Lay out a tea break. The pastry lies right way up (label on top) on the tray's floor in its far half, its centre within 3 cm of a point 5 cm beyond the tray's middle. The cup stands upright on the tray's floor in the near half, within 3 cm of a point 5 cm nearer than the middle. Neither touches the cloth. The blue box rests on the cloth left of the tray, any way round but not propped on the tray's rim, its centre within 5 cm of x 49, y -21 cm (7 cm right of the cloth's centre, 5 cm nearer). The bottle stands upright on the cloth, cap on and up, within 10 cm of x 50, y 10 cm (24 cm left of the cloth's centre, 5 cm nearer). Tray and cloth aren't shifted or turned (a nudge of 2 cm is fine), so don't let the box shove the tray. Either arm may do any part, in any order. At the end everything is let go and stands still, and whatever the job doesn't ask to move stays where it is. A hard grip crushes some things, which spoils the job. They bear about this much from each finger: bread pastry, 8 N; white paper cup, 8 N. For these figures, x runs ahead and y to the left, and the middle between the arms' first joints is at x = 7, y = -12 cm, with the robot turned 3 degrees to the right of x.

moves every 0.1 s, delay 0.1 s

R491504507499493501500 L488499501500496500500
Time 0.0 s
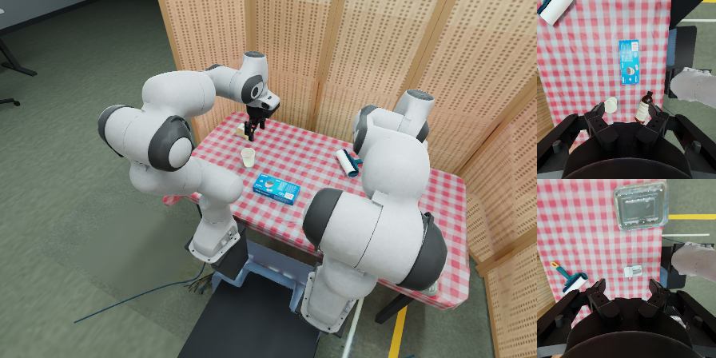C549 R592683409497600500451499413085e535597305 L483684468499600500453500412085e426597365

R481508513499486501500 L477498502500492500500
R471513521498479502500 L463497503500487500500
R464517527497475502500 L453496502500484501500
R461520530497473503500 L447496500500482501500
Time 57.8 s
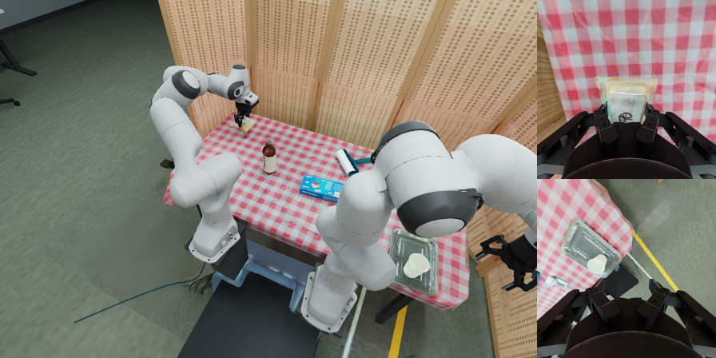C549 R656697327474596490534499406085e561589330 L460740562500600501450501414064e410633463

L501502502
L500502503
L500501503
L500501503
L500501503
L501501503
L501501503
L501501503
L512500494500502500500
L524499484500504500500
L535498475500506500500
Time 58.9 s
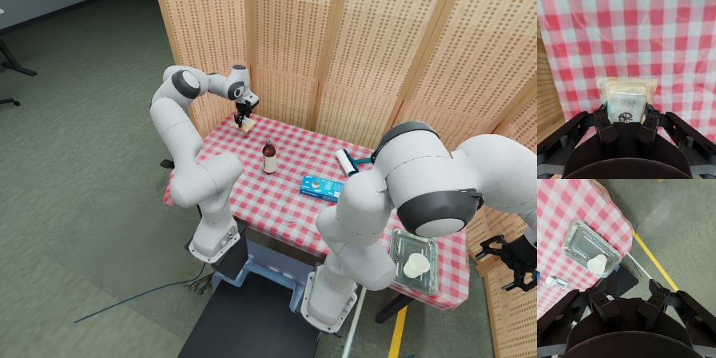C549 R656697327474596490534499406085e561589330 L461741561501600500449500414064e410632463

L533498475500506500500
L533496472501506501500
L531495470502506502500
L533493467502506502500
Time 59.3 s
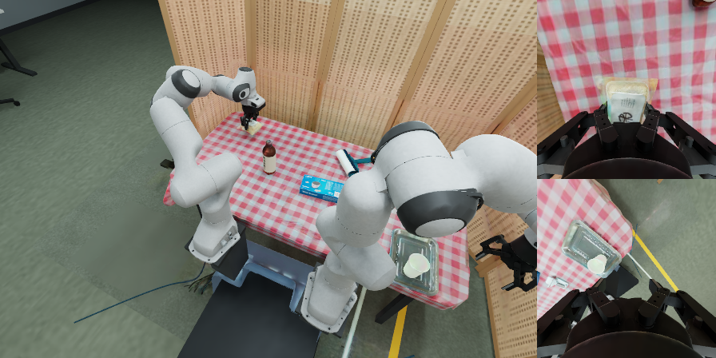C549 R656697327474596490534499406085e561589330 L473741554503600499442501418064e411631462

L525494472502505503500
L526493471502505503500
L526494471503505503500
L531494468503506503500
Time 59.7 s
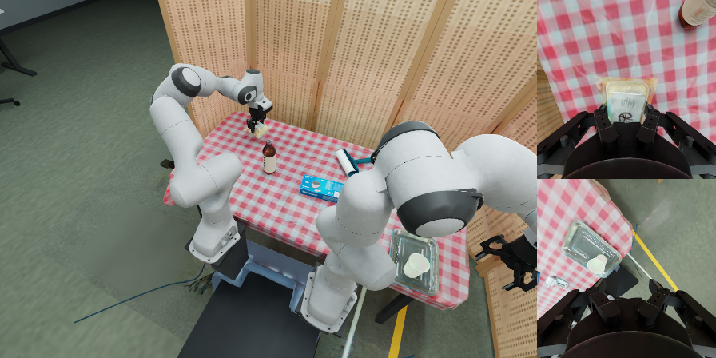C549 R656697327474596490534499406085e561589330 L482739546504600498437501422064e413628461

L525495473503505504500
L526495473503505504500
L527495473503506504500
L531495470504507503500
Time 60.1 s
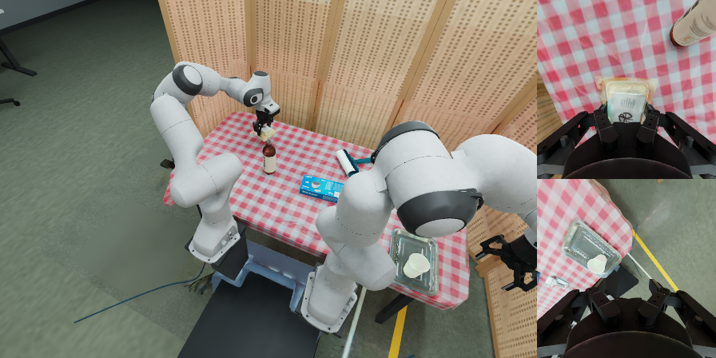C549 R656697327474596490534499406085e561589330 L491738537504600497432500426064e415625460

L525496475504505503500
L526496474504505503500
L527496474504506504500
L530495471504507504500
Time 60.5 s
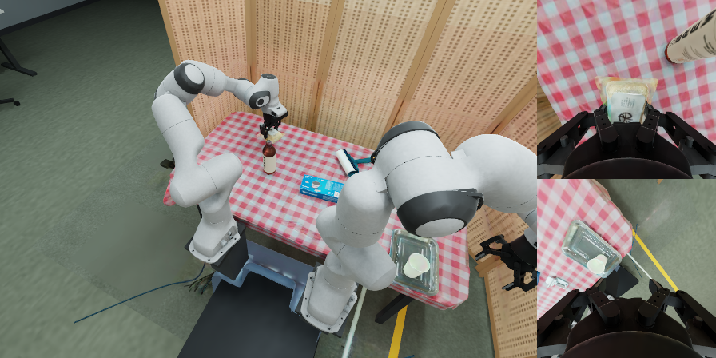C549 R656697327474596490534499406085e561589330 L500737529504600497428501431064e418623460

L525496476504505503500
L526496475504505503500
L527496474504506503500
L530497471504506503500
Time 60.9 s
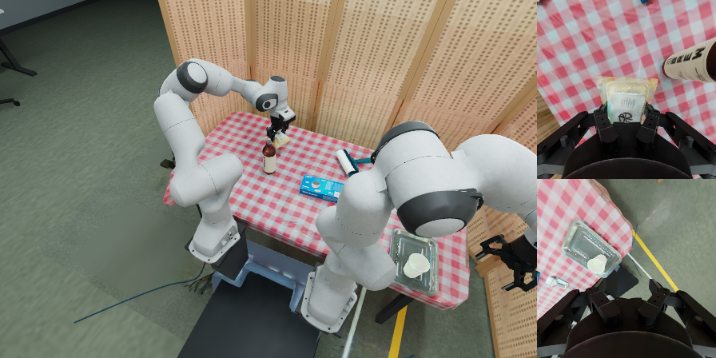C549 R656697327474596490534499406085e561589330 L510736521503600496423500436064e421622460

L524497476505505503500
L526498475505505503500
L526497474505506503500
L530497471504507502500
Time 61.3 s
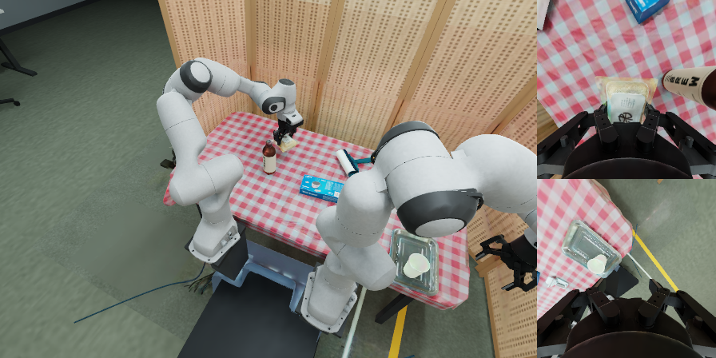C549 R656697327474596490534499406085e561589330 L518735513503600496419500441064e425621460

L524498477504505502500
L525498475505505502500
L526499474505506502500
L530499470505507502500
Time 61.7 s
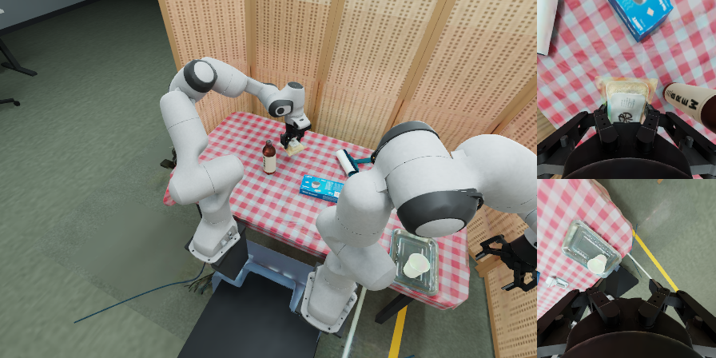C549 R656697327474596490534499406085e561589330 L527735505503600496415500447064e429620461

L525499476504505502500
L526499475504505502500
L526499474505506502500
L529499470505506502500
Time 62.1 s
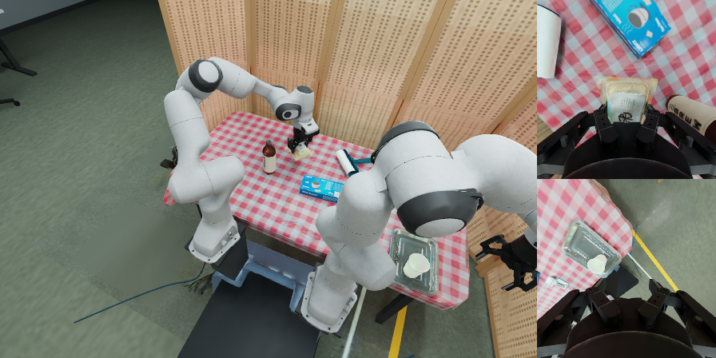C549 R656697327474596490534499406085e561589330 L536735496502600496412500453064e434620462

L523499475505505502500
L525499474504505502500
L526499473504506501500
L528500471504506501500
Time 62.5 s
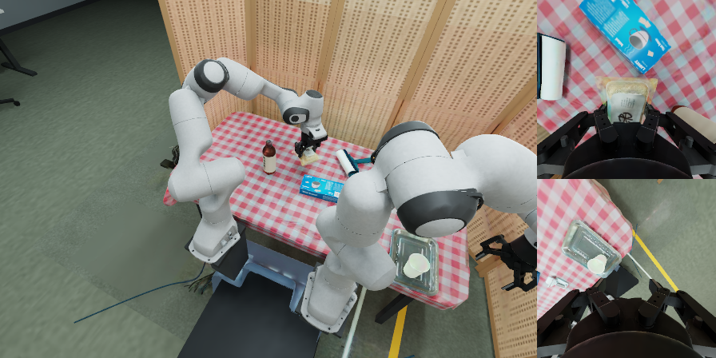C549 R656697327474596490534499406085e561589330 L544734488502600496409500458064e439620462

L523500476504505501500
L526500474504505501500
L528500473504506501500
L531500471504506501500
